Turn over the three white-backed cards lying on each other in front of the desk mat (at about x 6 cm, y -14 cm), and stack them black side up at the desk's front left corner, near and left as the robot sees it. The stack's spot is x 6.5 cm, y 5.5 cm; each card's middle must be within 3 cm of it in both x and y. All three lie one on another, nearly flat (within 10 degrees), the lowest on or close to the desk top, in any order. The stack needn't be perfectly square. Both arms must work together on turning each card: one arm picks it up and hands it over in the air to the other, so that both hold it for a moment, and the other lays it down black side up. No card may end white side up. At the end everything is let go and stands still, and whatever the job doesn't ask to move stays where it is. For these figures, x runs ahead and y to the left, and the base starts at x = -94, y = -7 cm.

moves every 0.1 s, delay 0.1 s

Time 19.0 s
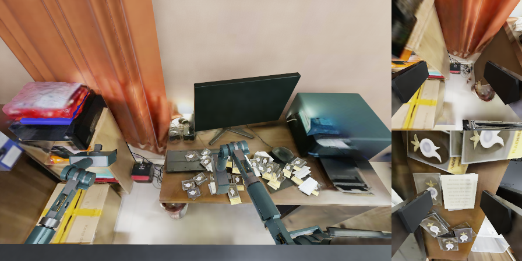C551 R524711337500600499510499401068e558628260 L392689371497569572600501502080e390641232 E500550

R504508500
R501505501
R500503500e509502505
Re509502504
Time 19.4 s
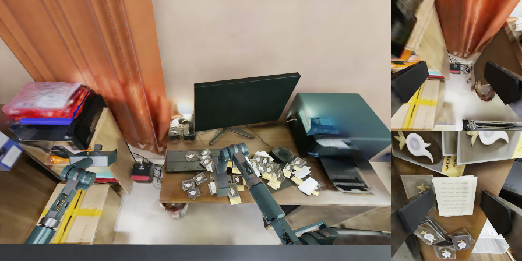C551 R525714336500600499510499401068e563630262 L392689371497569572600501502080e390641232 E500550

R502500501
hold
hold
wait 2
R501501500500499500479
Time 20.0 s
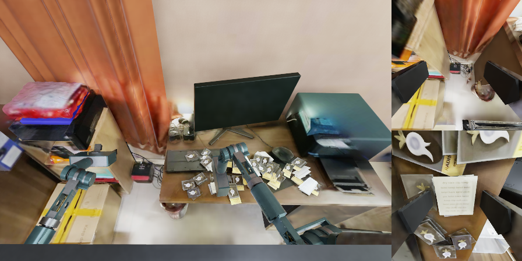C551 R525714337501600499511499401068e565630262 L392689371497569572600501502080e390641232 E500550

R500501500500499500479
R500500500500500500492
hold
hold
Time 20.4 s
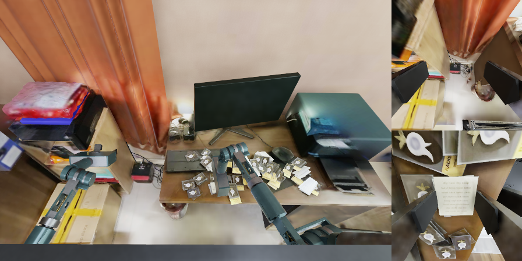C551 R525714337501600499511499401051e565630262 L392689371497569572600501502080e388641232 E500550

hold
R500490500500500500506 L504495498501505496500
R499480500 L508491497501510492500
R496467502504497507500 L518486492502517488500
R493457502507494513500e529514487 L528482487503522484500
R494460500508492517500e537516485 L533483483502523483500
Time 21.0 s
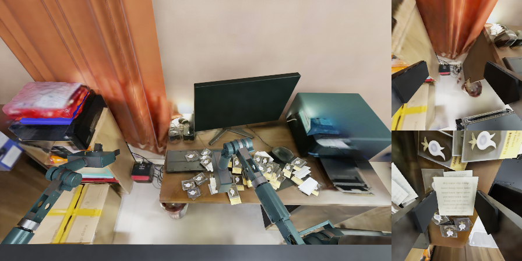C551 R523700337490599504515505401051e569632259 L402683368528564571596481479080e368634232 E500550

R494465502510490520500 L535485482502523484500
R493470501510491521500 L538487482503522484500
R492473500510491521500 L539487482502522484500
R491476500510490522500 L540488482502522485500
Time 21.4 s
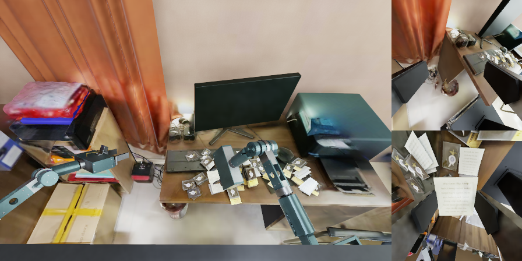C551 R518685338458590515525527407051e581637251 L419677359565550558576460449080e344622240 E500550

R491479500510490522500 L546484482503523483500
R491481500510491522500 L552481484504522481500
R489482500510491522500 L550482487503519482500
R488484500510490522500 L551485486502518484500
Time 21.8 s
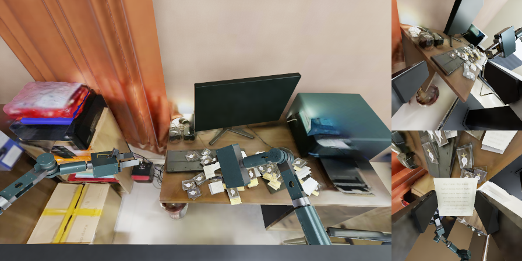C551 R512676339431570519526548416051e587640245 L437672351588531536547448429080e349624247 E500550

R488485500509490522500 L552486485502517485500
R486486501509490522500 L555487485502517485500
R484487501510490522500 L556488486502516486500
R481487500510490523500 L558488487502512489500
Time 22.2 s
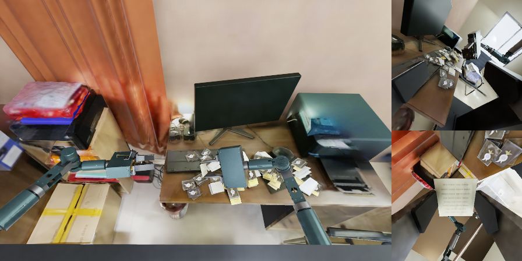C551 R505669338408536513517570430051e587639246 L462666343599507508511443418080e367631259 E500550

R479487501510490523500 L560489488502510492500
R479491502508492518500 L551493491501506496500
R481493502506494515500 L541495495
R485495501504496510500 L528497496
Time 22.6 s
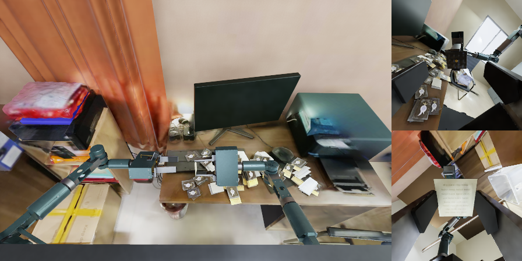C551 R498665338401510504506580441051e582638253 L482662339600500500499444417080e380634265 E500550

R489498502502497506500 L519499498
R494499500501499503500 L509500500
L502500500
hold
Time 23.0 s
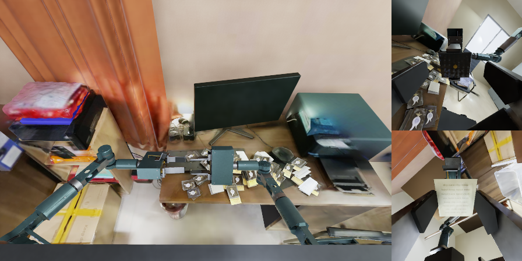C551 R494664339400502501501582443051e579636258 L488662339600500499500444417080e384634265 E500550

hold
hold
L506502499500500500490
L513503499500500500490
L515503499
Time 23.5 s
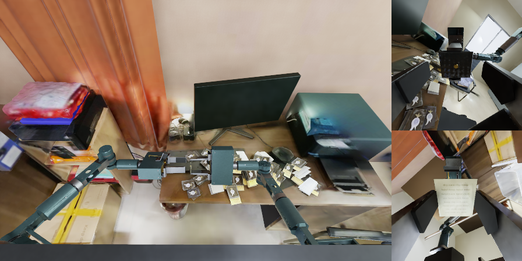C551 R494664338400502501501582443051e579636258 L490663338600500499500444417071e385635265 E500550

L514502499
L510502499
L508501499
L504501500500500500480
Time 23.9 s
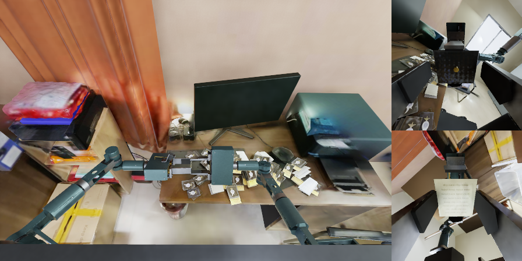C551 R494664338400502501501582443051e579636258 L495663338600500499500444417071e388635266 E500550

L501500500500500500480
L500500500500500500493
L500501500500500500495
L500501500500500500495
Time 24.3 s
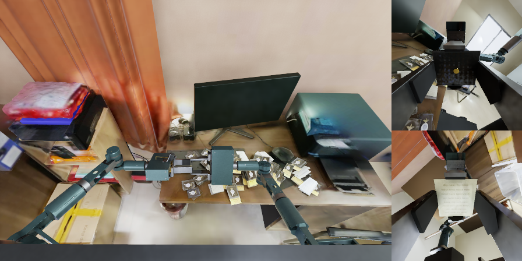C551 R494664338400502501501582443051e579636258 L495663338600500499499444417056e389635266 E500550

L500500500500500500495
L500500500500500500505
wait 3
R501501500500500500516
R501501500500500500516
R500500501500500500505
hold
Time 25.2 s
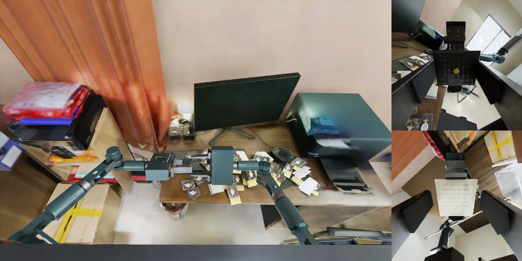C551 R494664339400502501501582443067e579636258 L495663338600500499499444417056e388635266 E500550

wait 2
R511502499 L490502500500500501500
R523503499500500499500 L480503499500500503500
R534512499495505488500 L472509498500500514500
R540519498491509478500 L467515497500500524500
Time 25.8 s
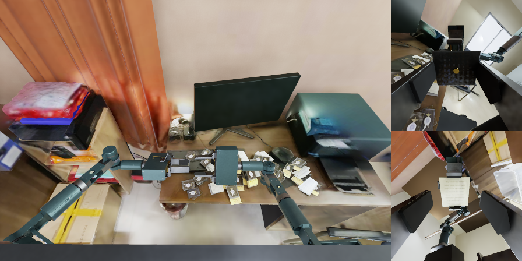C551 R502665339400509504505580440067e583637254 L489665338600509500505444418056e382634265 E500550

R535522495490510474500 L470517495501500528500
R528522496490511473500 L476519495501500529500
R522522496490511473500 L481518495501501528500
R519522497489511473500 L483519496501501528500
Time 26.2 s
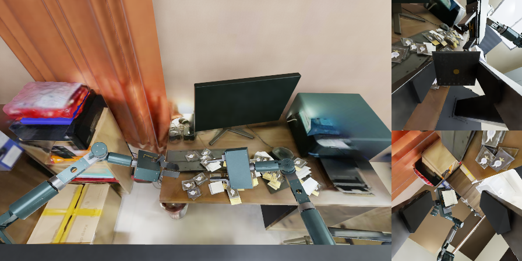C551 R515675338414549515523563425067e592640244 L478674336587550500528451418056e367628268 E500550

R516521498490510474500 L486520497501501528500
R513520498490510474500 L487520498500501528500
R510519500490511473500 L489522499500500528500
R507518501490511473500 L491523500501500528500
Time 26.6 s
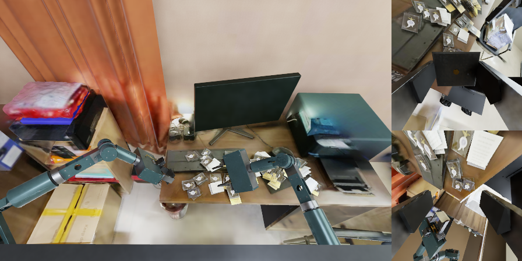C551 R523686336445582515530537412067e591639246 L471684336557582500547468418056e368624277 E500550

R505520501490510474500 L494525499501501527500
R503520502490510474500 L495527501500501527500e550510512
R502524502489510474500 L496533503500501527500e560513506
R500526503489510475500 L501537502500500525500
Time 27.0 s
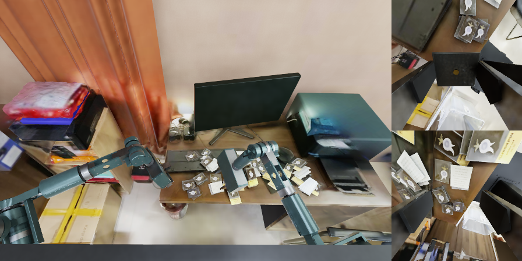C551 R526696336484598506524510403067e581636257 L467697337518598501555491417056e384624284 E500550

R497528503493507483500 L502535503500500517500
R495528503497503492500 L504530507500500509500e538506495
R498523500498501497500e500495512 L503524506500500504500e529510487
R499517500e507498509 L505519501
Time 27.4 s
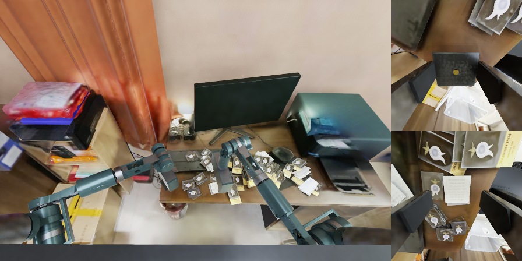C551 R525707337500600499518499402067e572631265 L467709339500600501556501417056e400626285 E500550

R501508502 L503509501
R501503500 L500503500
hold
hold
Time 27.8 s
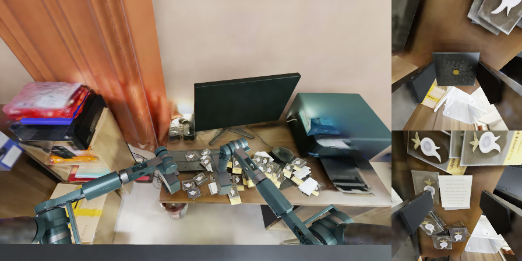C551 R525710337501600499518499402067e573630267 L468712338500600500556500417056e403627284 E500550

R500505501 L501503501
R500510502501500500500 L501506502
R501511501 L501506503
R501509499 L501504503e510504494
R500507499e507499506 L501503502e509505492
